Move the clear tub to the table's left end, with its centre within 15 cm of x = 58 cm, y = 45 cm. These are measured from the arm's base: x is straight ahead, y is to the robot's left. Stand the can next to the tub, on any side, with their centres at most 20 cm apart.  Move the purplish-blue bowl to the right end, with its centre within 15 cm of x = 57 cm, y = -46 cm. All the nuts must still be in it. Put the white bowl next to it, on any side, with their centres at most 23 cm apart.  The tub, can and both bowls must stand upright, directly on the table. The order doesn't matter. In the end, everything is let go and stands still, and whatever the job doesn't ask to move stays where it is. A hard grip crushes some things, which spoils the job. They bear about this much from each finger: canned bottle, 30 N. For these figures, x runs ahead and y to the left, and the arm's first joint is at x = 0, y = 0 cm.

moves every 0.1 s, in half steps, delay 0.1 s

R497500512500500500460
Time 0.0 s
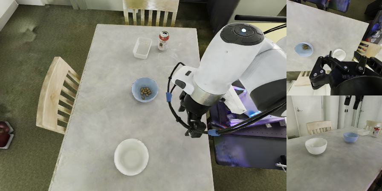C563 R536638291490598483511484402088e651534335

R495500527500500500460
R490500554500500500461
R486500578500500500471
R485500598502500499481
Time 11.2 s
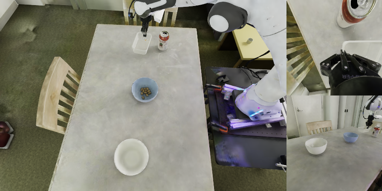C563 R504696462498600495475495403005e581587382

R505496493
R502502495
R501504497
R498504501
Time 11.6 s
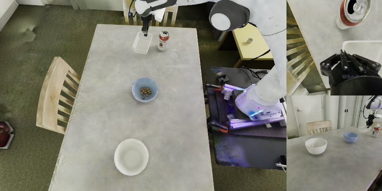C563 R505694461499600495474494403005e582585382

R497502504
R497500504
R495500504
R495500504
R495500504
R495500504
R495500504
R496490502
R496480497
R498462481
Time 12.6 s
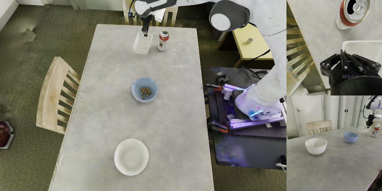C563 R505694461499600495474495403005e582585381

R501450466
R508444438
R515444420
R518452405
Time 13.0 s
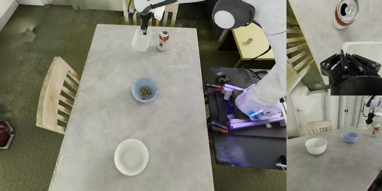C563 R504688458498600496475495403004e582580378

R522460398
R525468395
R527474394
R527478394
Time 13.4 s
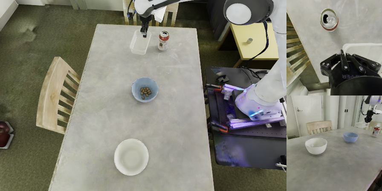C563 R504682444498600495475495403004e585569371

R526478397
R526480397
R524480397
R525482399
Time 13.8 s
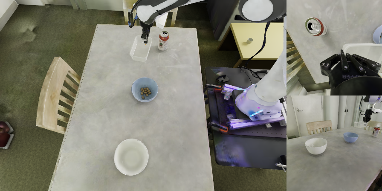C563 R505680429499600495475495403004e588561363

R523482400
R521484401
R521484401
R518484400
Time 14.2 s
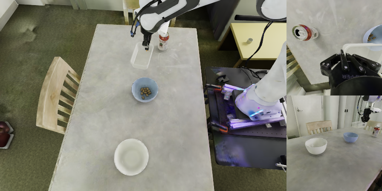C563 R507678414499600495475495403004e592555356

R518486400
R517486401
R515486402
R515486402
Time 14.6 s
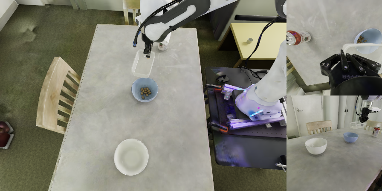C563 R508677399500600495475495403004e597550351

R513486403
R513488403
R512488401
R511488404
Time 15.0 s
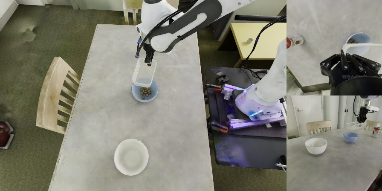C563 R510676384500600495475495403004e601546346

R511490404
R509490404
R509490404
R508490405
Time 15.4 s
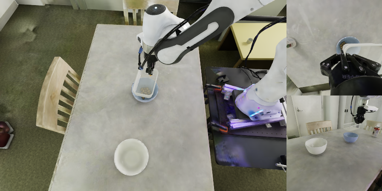C563 R511676369500600495475495403004e605544343

R508490405
R507490408
R507490408
R507492408
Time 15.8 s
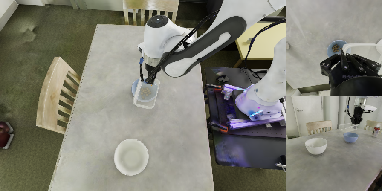C563 R512676355500600495475495403004e608542339

R507492408
R506492406
R506492406
R504492407
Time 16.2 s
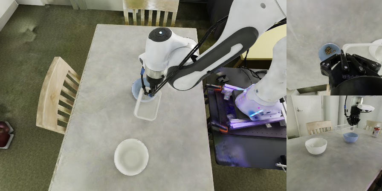C563 R514676340500600495475495403004e609541336

R504492407
R504492407
R502492408
R502492408
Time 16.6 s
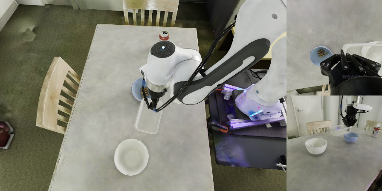C563 R515676325500600495475495403004e611541333

R502492408
R502492408
R500492407
R499494405
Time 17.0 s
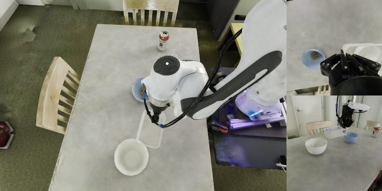C563 R516676311499600495475495403004e611541330

R495494407
R492494404
R489494403
R486498402
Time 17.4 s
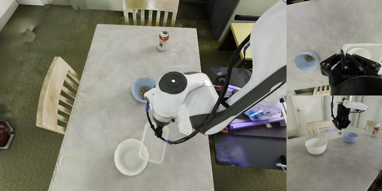C563 R519675296499600495475495403004e612541327

R485502400
R485506400
R485508400
R485510400
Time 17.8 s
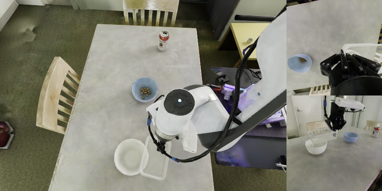C563 R520674282497600495475494403004e611542324

R485512400
R485518400
R487522400
R489534403
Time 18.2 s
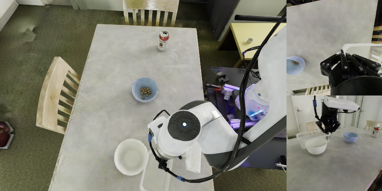C563 R520675268497600494475494403004e609544319

R488542406
R487562422
R484578434
R481592456
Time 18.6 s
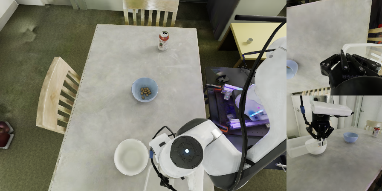C563 R522680256498600495475494403004e604548313

R477598471
R478578482
R478568486
R478558486
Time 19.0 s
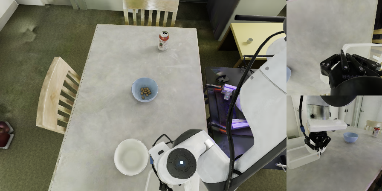C563 R522693253499600496475495403004e598554308

R479550488
R479542488
R480538490
R480534490
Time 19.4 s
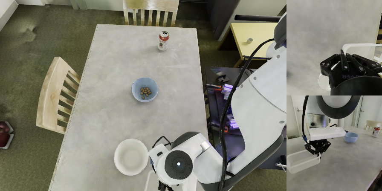C563 R522699252499600495475495403004e595557306

R480532490
R481530489
R482526491
R482524491
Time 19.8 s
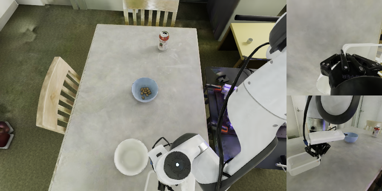C563 R522702252499600495475495403004e594559305

R482526491
R482522491
R482518491500502500540
R482514491500502500540
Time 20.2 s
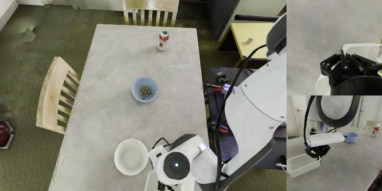C563 R522705252499600495475495403005e593561305

R482512491498502501539
R482510491500502500530
R483510493500500500522
R486510494500500500513
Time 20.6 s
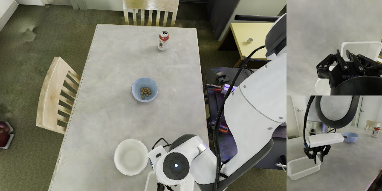C563 R521705252499600495475495403038e592561304

R490510498
R496506500
hold
hold
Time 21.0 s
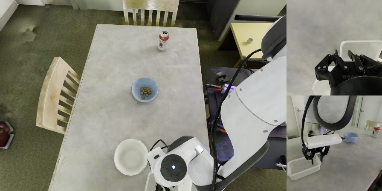C563 R519707251498600495475495403047e591563304

R500496504
R502496504
R504496503
R504496500
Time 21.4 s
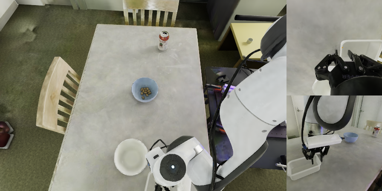C563 R519707251498600495474495403047e591563304

R504496500
R504496500
R504496500
R504496500
R504496500
R504496500
R503496501
R503496501
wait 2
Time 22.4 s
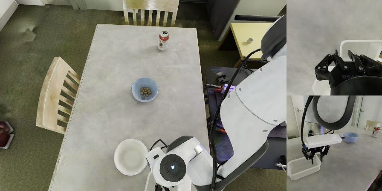C563 R519706251499600495475495403047e591563304

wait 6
R502488504
R501476502
R501448506
R502426508
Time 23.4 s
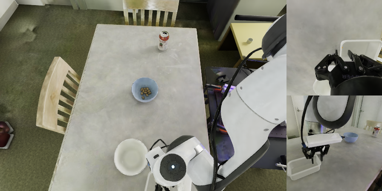C563 R519705251499600495474495403047e592562305

R501414524
R499412540502498499500
R496424562
R493438577504494498500
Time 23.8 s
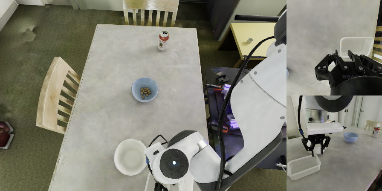C563 R518693254499600496474496404047e596556308

R490458589506492499500
R488470595508490498500
R484482596509488500500
R484488596511488499500
